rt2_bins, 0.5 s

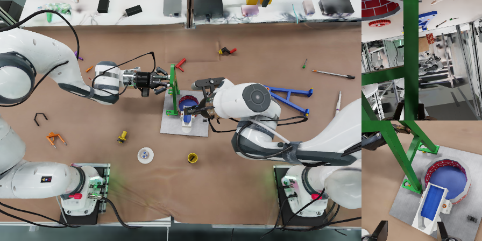R 271 -11 240, 28 38 -88, 29 -91 -30, 58. L 436 79 204, -9 -100 2, 98 -8 19, 16. Camera -10 28 930, 33 2 -94, 0 -100 -3

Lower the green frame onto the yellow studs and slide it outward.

0 128 128 128 128 128 128 78 128 128 128 128 129 128 255
